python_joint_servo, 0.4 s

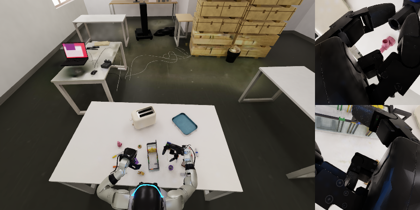R joints -31 -44 20 25 23 -4 64, 274 -107 145, -66 64 -40, 69 72 2, 59, tips 1 50 133, -1 118 129, -40 44 61. L joints -11 51 -24 -39 49 32 -48, 267 146 99, -2 1 -100, -92 39 2, 16, tips -1 -76 129, -2 -97 132, -41 -42 56. Camera -64 -54 1088, 67 3 -74, 4 -100 0
right.servo_j([-0.539, -0.776, 0.344, 0.430, 0.405, -0.069, 1.115])
right.gripper.move(0.059)
right.move_thumb(0.001, 0.050, 0.133)
right.move_index(-0.001, 0.118, 0.129)
right.move_middle(-0.040, 0.044, 0.061)
left.servo_j([-0.188, 0.882, -0.423, -0.685, 0.856, 0.559, -0.834])
left.gripper.move(0.016)
left.move_thumb(-0.001, -0.076, 0.129)
left.move_index(-0.002, -0.097, 0.132)
left.move_middle(-0.041, -0.042, 0.056)

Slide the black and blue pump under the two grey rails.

right.servo_j([-0.579, -0.643, 0.334, 0.555, 0.607, 0.340, 1.089])
right.gripper.move(0.094)
right.move_thumb(-0.001, 0.036, 0.132)
right.move_index(-0.003, 0.130, 0.128)
left.servo_j([-0.467, 0.846, -0.479, -0.605, 0.515, 0.067, -0.805])
left.gripper.move(0.000)
